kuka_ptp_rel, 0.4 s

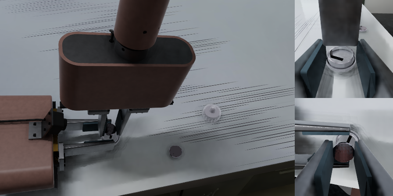R joints 145 -104 -146 -44 46 80 46, 435 57 49, 1 24 -97, 0 -97 -24, 19. L joints -107 -89 111 -46 -93 70 115, 435 70 25, -1 -98 -21, -100 0 1, 28. Camera 209 49 433, 56 -12 -82, -20 -98 0

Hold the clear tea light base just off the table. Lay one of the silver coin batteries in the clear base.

R: PTP_REL {A1 -0.18, A2 -0.60, A3 -0.17, A4 1.89, A5 -0.10, A6 -1.34, A7 -0.79}
R: GRIP(16.6)
L: GRIP(25.7)
